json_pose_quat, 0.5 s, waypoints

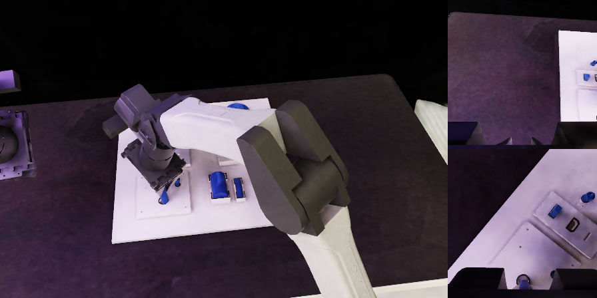R 404 10 52, 36 22 -91, 54 -84 1, 13. L 378 227 192, 64 0 -77, 0 -100 0, 25. Camera -128 -10 731, 67 -14 -73, -21 -98 -1
{"right": {"position": [0.404, 0.010, 0.052], "rotation": [0.058, -0.936, -0.276, -0.210], "gripper": 0.013}, "left": {"position": [0.378, 0.227, 0.192], "rotation": [0.001, -0.940, 0.001, -0.340], "gripper": 0.025}}

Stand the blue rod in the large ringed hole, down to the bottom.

{"right": {"position": [0.406, 0.014, 0.050], "rotation": [0.058, -0.938, -0.272, -0.209], "gripper": 0.000}, "left": {"position": [0.378, 0.228, 0.192], "rotation": [0.001, -0.940, 0.000, -0.341]}}
